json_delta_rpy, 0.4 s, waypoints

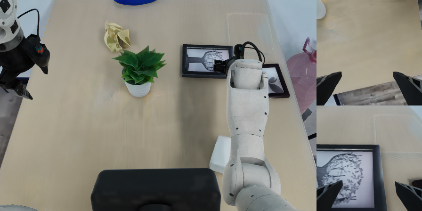R 668 -260 45, 76 -3 -65, -4 -100 -1, 79. L 407 317 291, 1 -1 -100, -97 26 -1, 79. Camera -6 -6 847, 53 2 -85, 1 -100 -1

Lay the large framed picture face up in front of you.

{"right": {"position": {"x": 37.8, "y": -18.4, "z": -24.9}, "rotation": {"roll": -0.2, "pitch": -0.2, "yaw": -0.4}, "grip": 1.00}, "left": {"position": {"x": 0.2, "y": -0.1, "z": 0.1}, "rotation": {"roll": 0.0, "pitch": 0.0, "yaw": 0.1}}}
